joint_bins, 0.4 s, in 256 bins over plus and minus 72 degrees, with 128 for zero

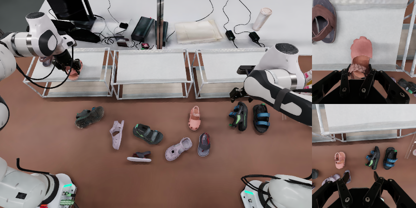R joints -15 -17 28 -138 10 121 6, 426 -412 249, -1 0 -100, 3 -100 0, 85. L joints -17 15 15 -108 -5 119 -1, 601 512 223, -4 0 -100, 4 -100 0, 57. Camera 6 6 1012, 46 2 -89, 3 -100 0

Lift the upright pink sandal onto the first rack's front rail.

128 128 128 128 128 128 128 253 128 128 128 127 127 129 128 240
